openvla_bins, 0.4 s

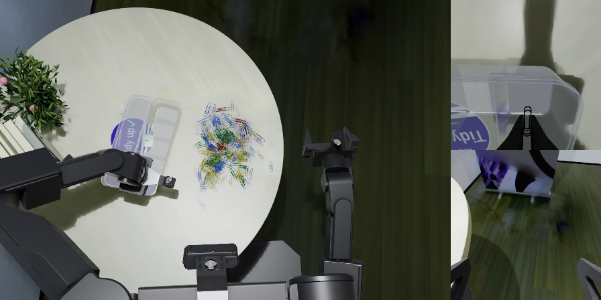R 278 -49 1369, -5 -80 60, 100 -6 1, 100. L -232 83 1378, 2 23 97, -24 95 -22, 6. Camera 1409, 0 -25 -97

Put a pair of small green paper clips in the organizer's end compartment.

128 128 128 128 128 128 253 128 132 138 128 128 128 6
